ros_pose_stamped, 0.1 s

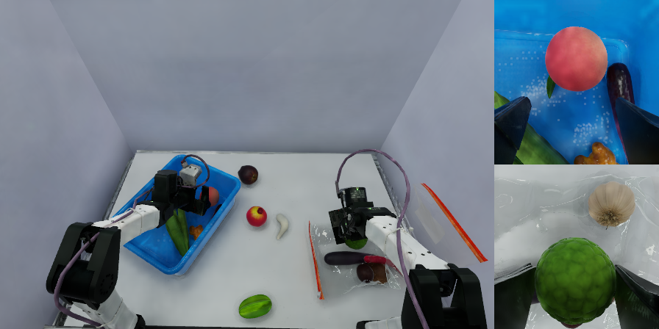R 306 -341 81, 42 -23 -88, 10 -95 29, 73. L 436 192 86, 71 -40 -59, -43 -90 8, 90. Camera -81 -7 864, 66 2 -75, 2 -100 -1
right_pose: {position: {x: 0.3059, y: -0.3406, z: 0.0811}, orientation: {x: 0.965, y: 0.081, z: 0.209, w: 0.135}}
right_gripper: {position: 0.0728}
left_pose: {position: {x: 0.4357, y: 0.1917, z: 0.0856}, orientation: {x: 0.872, y: -0.180, z: 0.434, w: 0.138}}
left_gripper: {position: 0.0904}

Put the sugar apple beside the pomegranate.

right_pose: {position: {x: 0.3065, y: -0.2987, z: 0.1077}, orientation: {x: 0.958, y: 0.116, z: 0.227, w: 0.128}}
right_gripper: {position: 0.0320}
left_pose: {position: {x: 0.4357, y: 0.1916, z: 0.0856}, orientation: {x: 0.872, y: -0.180, z: 0.434, w: 0.138}}
left_gripper: {position: 0.0914}
